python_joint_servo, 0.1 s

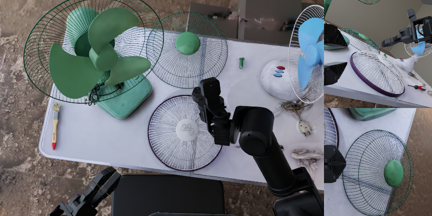R joints -11 -24 21 -123 -71 68 -52, 461 -90 113, 62 19 -76, 29 -96 0, 0. L joints 61 22 23 -108 -45 -56 4, 168 200 102, 76 -62 -21, -49 -33 -80, 31. Camera 198 37 993, 22 0 -98, 1 -100 0
right.servo_j([-0.196, -0.418, 0.375, -2.144, -1.244, 1.187, -0.915])
right.gripper.move(0.000)
left.servo_j([1.067, 0.387, 0.403, -1.891, -0.789, -0.978, 0.077])
left.gripper.move(0.031)

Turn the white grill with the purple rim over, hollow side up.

right.servo_j([-0.196, -0.418, 0.377, -2.144, -1.245, 1.187, -0.915])
left.servo_j([1.072, 0.396, 0.397, -1.894, -0.791, -0.971, 0.082])
left.gripper.move(0.030)
